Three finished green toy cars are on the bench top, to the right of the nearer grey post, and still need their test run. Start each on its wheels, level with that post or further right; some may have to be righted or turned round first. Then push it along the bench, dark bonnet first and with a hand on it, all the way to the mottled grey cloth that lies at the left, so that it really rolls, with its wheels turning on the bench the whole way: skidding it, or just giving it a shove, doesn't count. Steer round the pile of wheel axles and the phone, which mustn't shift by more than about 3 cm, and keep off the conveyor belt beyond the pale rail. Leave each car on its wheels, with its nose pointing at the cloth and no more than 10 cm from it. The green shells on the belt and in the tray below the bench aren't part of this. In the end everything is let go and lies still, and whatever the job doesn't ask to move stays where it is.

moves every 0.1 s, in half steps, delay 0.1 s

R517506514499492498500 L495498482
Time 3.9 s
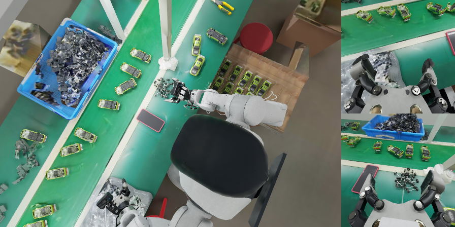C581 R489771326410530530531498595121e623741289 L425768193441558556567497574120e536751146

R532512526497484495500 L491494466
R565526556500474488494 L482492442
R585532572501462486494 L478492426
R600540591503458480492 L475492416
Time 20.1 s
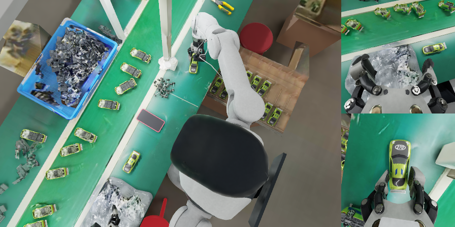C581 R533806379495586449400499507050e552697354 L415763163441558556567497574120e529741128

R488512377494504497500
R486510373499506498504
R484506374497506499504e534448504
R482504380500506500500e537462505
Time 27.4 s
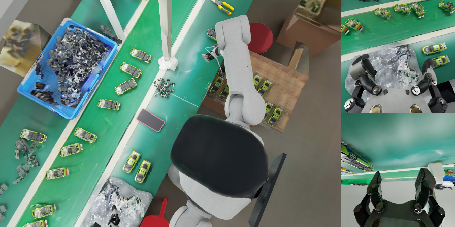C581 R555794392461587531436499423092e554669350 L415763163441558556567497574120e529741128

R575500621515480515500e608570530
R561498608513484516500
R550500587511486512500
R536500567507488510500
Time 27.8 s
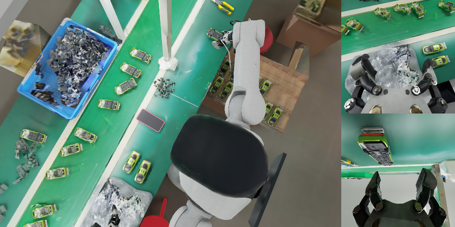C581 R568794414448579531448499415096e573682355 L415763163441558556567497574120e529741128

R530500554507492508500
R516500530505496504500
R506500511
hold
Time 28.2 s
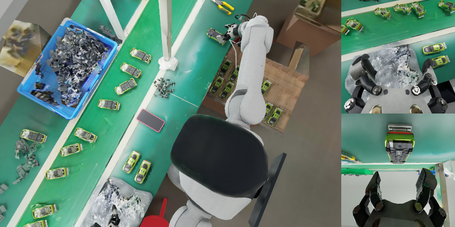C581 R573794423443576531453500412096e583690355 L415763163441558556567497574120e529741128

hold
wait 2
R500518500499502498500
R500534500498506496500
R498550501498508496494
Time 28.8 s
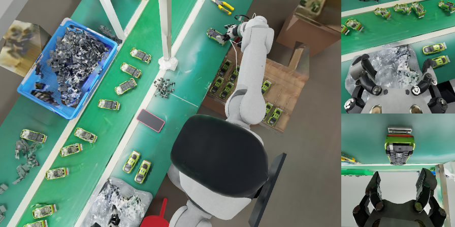C581 R573797423444577531452500412096e585692355 L415763163441558556567497574120e529741128

R496560502498508496494
R499548503500506500488
R500532504501502502488
R502516504500502500488
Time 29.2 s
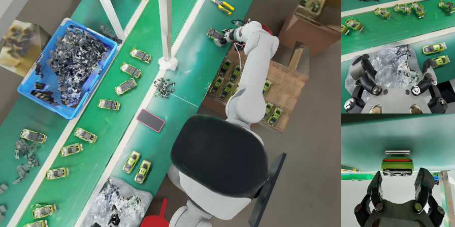C581 R572807423446578532448500414085e591698353 L415763163441558556567497574120e529741128

R505508497499500498488e490506503
R502500499500500500488e489502504
R499502498500498500488
R500500500500500500488
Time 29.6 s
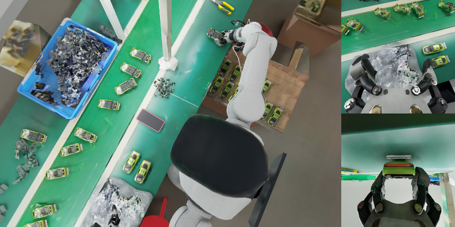C581 R573808423447578532448500414068e590700353 L415763163441558556567497574120e529741128

R498500501500500500488
R498500501500500500488
R500500500500500500488
R498500501500500500494
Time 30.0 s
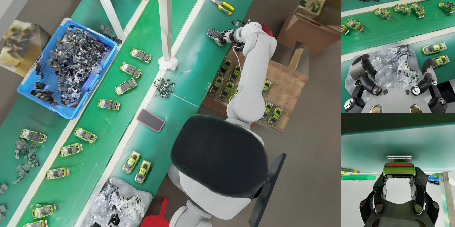C581 R573808423447578532448500414059e590700353 L415763163441558556567497574120e529741128

R498500501500500500494
R498500501502500499494
R498500501502500499504
hold
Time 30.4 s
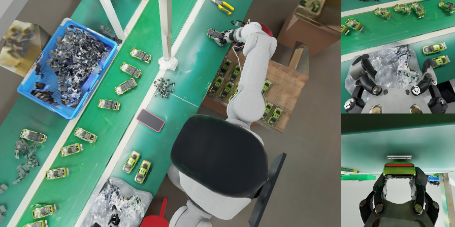C581 R573808423447578532448500414059e590700353 L415763163441558556567497574120e529741128

hold
hold
R497486499
R499472498
R490452494483512507500
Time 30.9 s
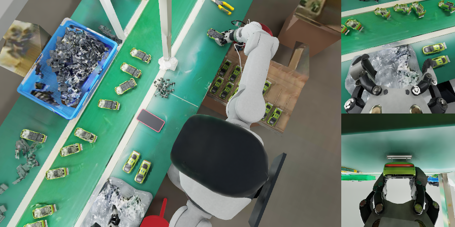C581 R573807422448579532448501414059e590698353 L415763163441558556567497574120e529741128

R483440486467520507500
R486448483462522505500
R491462475459526504500
R489472472459526504500
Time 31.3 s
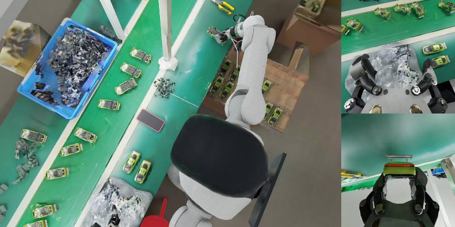C581 R571798419448583521436478427059e584689355 L415763163441558556567497574120e529741128

R484476470461522503500e519480494
R482478471462522505500e536486492
R472474474463526511500
R475476470457528510500
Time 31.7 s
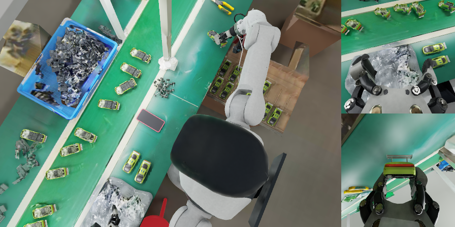C581 R568793411448586503425457450059e587686354 L415763163441558556567497574120e529741128

R477480462452532508500
R474478460451532511500
R473480458451532511500
R472484456450534509500
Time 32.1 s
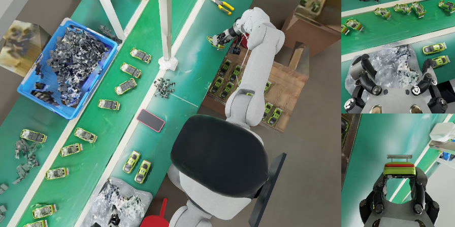C581 R564790402443581485420441489059e591687353 L415763163441558556567497574120e529741128

R471486455450532509500
R471490452448532510500
R473494451447532508500
R474496448449532507500
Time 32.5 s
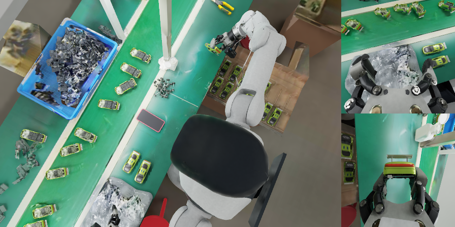C581 R559787392433569471426441532059e594691352 L415763163441558556567497574120e529741128

R471496447450534509500
R475502441447532508500
R476506440447532506500
R475508441447532508500
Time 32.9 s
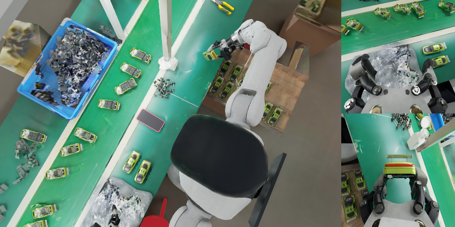C581 R553787381422552466442458569059e597694351 L415763163441558556567497574120e529741128

R475510438447532506500
R476512440449532507500
R478512443453528505500
R487512455463520504500
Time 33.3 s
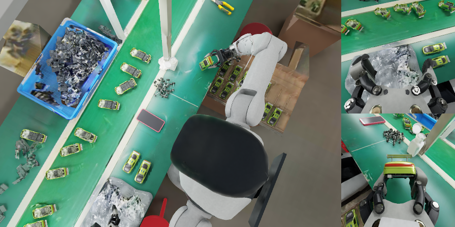C581 R547788369411535469463486592059e599698350 L415763163441558556567497574120e529741128

R490508469475514504500
R497504486489508501500
R500502496
hold
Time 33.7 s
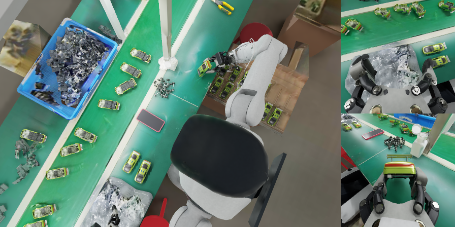C581 R546790364408528473471500596059e600700349 L415763163441558556567497574120e529741128

hold
hold
R501510502
R503520501
R515520506
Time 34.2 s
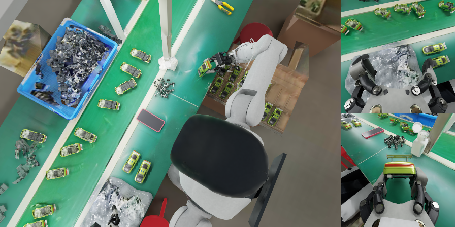C581 R546791364408529472471500596059e601701349 L415763163441558556567497574120e529741128

R527514512500500500500
R529516516505490484500
R523518517511482469500
R519516522514474467500
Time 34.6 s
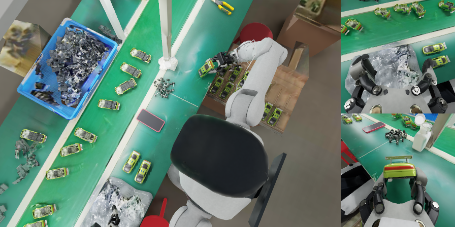C581 R550794366412536469466500594058e602703348 L415763163441558556567497574120e529741128

R518516520513470470500
R509514525516470475500
R504512528515468478500
R497512529516468480500
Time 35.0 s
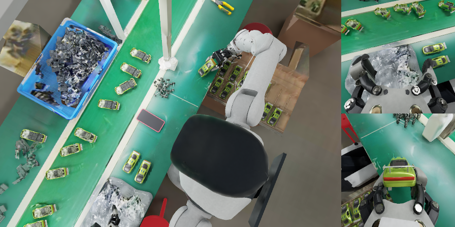C581 R554798369431557455446501584058e599700349 L415763163441558556567497574120e529741128

R492512532518468483500
R488512529519468485500
R483512532520470487500
R480514529521470489500
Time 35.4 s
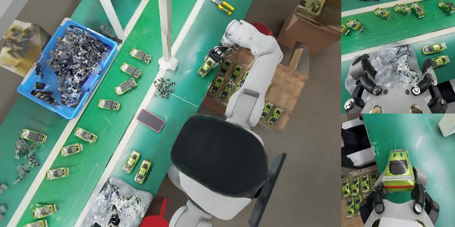C581 R555801374454572448426501568058e600705349 L415763163441558556567497574120e529741128

R477514529521470489500
R478518526523472488500
R478524523526474488500
R488530516519484492500
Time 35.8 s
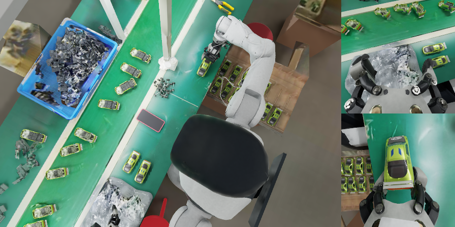C581 R552805380474585454413500550058e598710348 L415763163441558556567497574120e529741128

R498532508511494494500
R501522502504498498514
R501506497498500501510
R497492495493498504507
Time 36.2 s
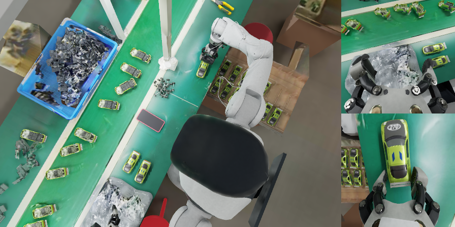C581 R552810382479588458411500545065e596713348 L415763163441558556567497574120e529741128

R496486493488496507500
R492484493488496507500
R493486495489498506500e479504507
R495492498493498504494
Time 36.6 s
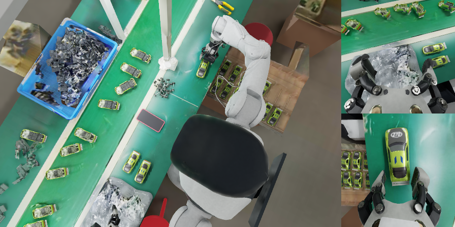C581 R551807380476584451410500543068e594715349 L415763163441558556567497574120e529741128

R501498502498500501494
R496500502500500500488
R502502499502500499488
R497500499500500500488
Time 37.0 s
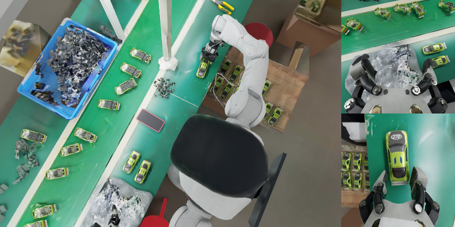C581 R551806380476583449409500542057e593715349 L415763163441558556567497574120e529741128

R504500500499500498489
R500502500500500500491
R500502500500500500494
R500502500500500500494
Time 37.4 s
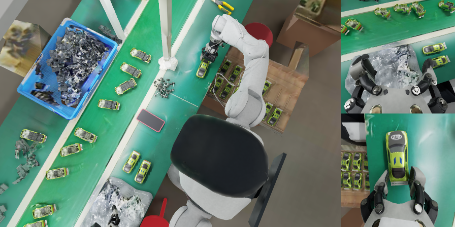C581 R551806380476583449409500542052e593714349 L415763163441558556567497574120e529741128

R500502500500500500504
hold
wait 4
R498502496500500500518
R498500496500498500518
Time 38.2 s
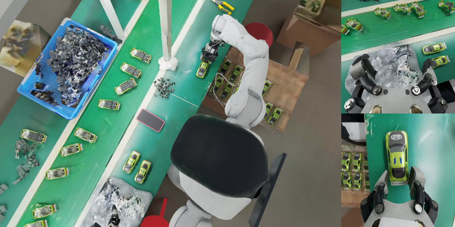C581 R551806380476583449409500542054e593714349 L415763163441558556567497574120e529741128

R495500482500492500515
R489498472500486500505
R490498469500484500500
R490498474500486500500
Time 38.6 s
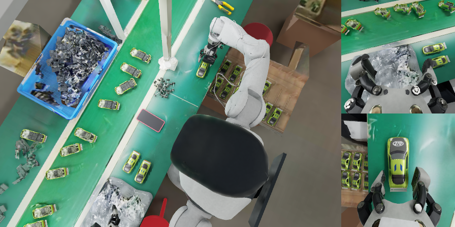C581 R549807376479583448407500536071e593714349 L415763163441558556567497574120e529741128

R496498484500492500494
R501498497500498500494
R504498503500500500488
R502498504500500500488
